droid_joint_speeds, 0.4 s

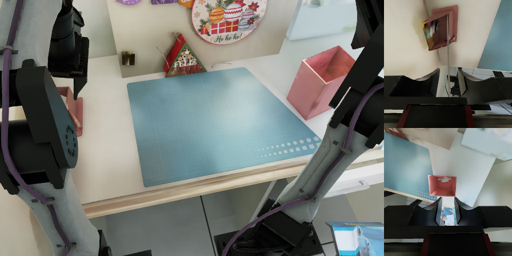R joints -49 113 122 -84 -31 -62, 309 -434 231, 54 17 -82, 30 -95 0, 33. L joints -5 107 105 -81 -13 3, 338 186 181, 12 22 -97, -10 -97 -23, 49. Camera -120 28 706, 52 -13 -85, -21 -98 2

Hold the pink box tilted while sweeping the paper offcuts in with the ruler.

[0.00, 0.00, 0.00, 0.00, 0.00, 0.00, 0.60, -0.29, -0.26, 0.20, -0.20, -0.06, -0.37, 0.41]
